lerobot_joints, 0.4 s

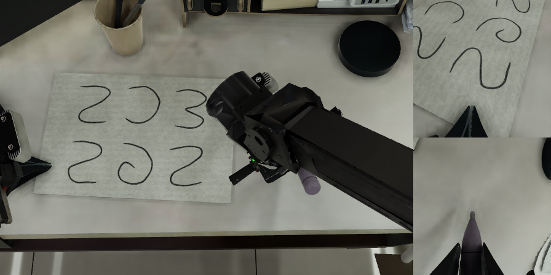R joints 40 110 80 -52 26 11, 340 -112 62, 35 -26 -90, 39 -83 40, 21. L joints 17 108 53 -29 52 84, 336 263 11, 27 -75 -61, -94 -35 1, 0. Camera 6 -5 853, 41 2 -91, 0 -100 -2
{"right_j1.pos": 40.2, "right_j2.pos": 110.2, "right_j3.pos": 79.6, "right_j4.pos": -51.5, "right_j5.pos": 26.2, "right_j6.pos": 11.1, "right_grip.pos": 23, "left_j1.pos": 16.6, "left_j2.pos": 107.8, "left_j3.pos": 53.3, "left_j4.pos": -29.2, "left_j5.pos": 52.3, "left_j6.pos": 83.8, "left_grip.pos": 0}

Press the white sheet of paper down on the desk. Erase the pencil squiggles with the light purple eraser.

{"right_j1.pos": 41.6, "right_j2.pos": 106.0, "right_j3.pos": 75.4, "right_j4.pos": -44.0, "right_j5.pos": 23.6, "right_j6.pos": -9.6, "right_grip.pos": 0, "left_j1.pos": 16.4, "left_j2.pos": 108.1, "left_j3.pos": 53.2, "left_j4.pos": -29.4, "left_j5.pos": 49.9, "left_j6.pos": 83.8, "left_grip.pos": 0}
